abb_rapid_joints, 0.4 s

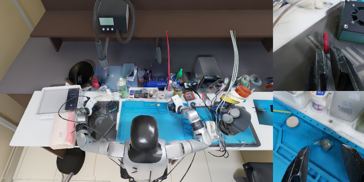R joints -31 -64 8 -13 63 60 13, 340 -186 40, 63 38 -68, 52 -85 0, 41. L joints -26 73 -7 31 -38 15 -66, 330 306 26, 61 -54 -58, -65 -76 1, 6. Camera -198 23 982, 57 3 -82, 2 -100 -2
T_ROB_R: MoveAbsJ [-30.6,-64.5,7.6,-13.3,62.8,59.7,12.6], vmax, fine, tool0;
T_ROB_R: g_MoveTo 41.3;
T_ROB_L: MoveAbsJ [-25.8,73.3,-7.4,30.8,-37.9,15.3,-66.1], vmax, fine, tool0;
T_ROB_L: g_MoveTo 5.7;

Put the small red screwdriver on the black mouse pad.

T_ROB_R: MoveAbsJ [-30.9,-63.4,9.9,-11.5,60.4,57.3,14.6], vmax, fine, tool0;
T_ROB_R: g_MoveTo 42.1;
T_ROB_L: MoveAbsJ [-25.6,72.6,-8.1,31.8,-37.3,13.9,-65.7], vmax, fine, tool0;
T_ROB_L: g_MoveTo 0.0;
